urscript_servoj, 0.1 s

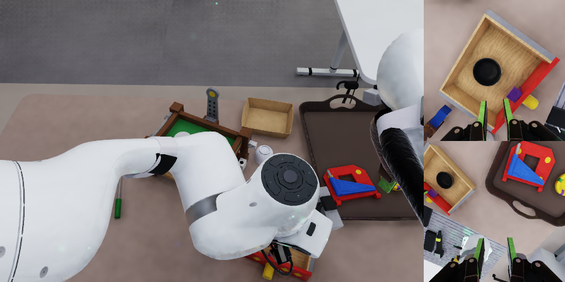R joints -42 -43 34 -136 24 92 -48, 346 -385 221, -11 4 -99, 49 -86 -9, 38. L joints -75 14 10 -113 10 134 2, 289 -162 76, 18 -7 -98, -94 -31 -15, 27. Camera 12 -52 743, 63 2 -78, 3 -100 0
servoj([-0.7277, -0.7580, 0.5863, -2.3810, 0.4147, 1.6017, -0.8447]) # right
rq_move(145) # right
servoj([-1.3100, 0.2413, 0.1727, -1.9671, 0.1666, 2.3474, 0.0340]) # left
rq_move(176) # left

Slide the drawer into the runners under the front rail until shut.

rq_move(146) # right
servoj([-1.2750, 0.2348, 0.1385, -1.9712, 0.1734, 2.3462, 0.3980]) # left
rq_move(175) # left
